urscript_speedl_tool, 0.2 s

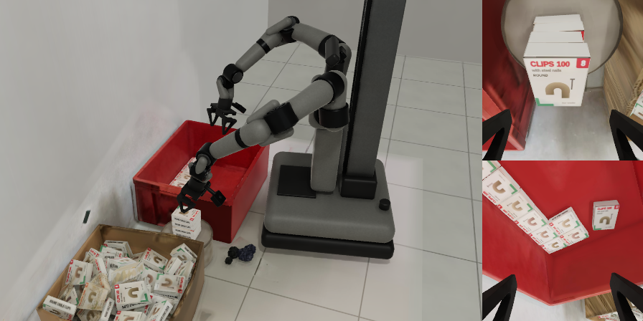R -94 1034 1754, -26 95 -19, 60 1 -80, 83. L -181 1090 1332, -33 94 13, -39 -1 -92, 85. Camera 1354, 0 56 83, 100 0 0

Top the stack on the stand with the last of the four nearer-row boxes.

speedl(in_tool([0.000, 0.000, 0.000, 0.00, 0.00, 0.00]), a=5) # right
rq_move(16) # right
speedl(in_tool([-0.029, -0.006, -0.128, 0.00, 0.02, 0.00]), a=5) # left
rq_move(11) # left
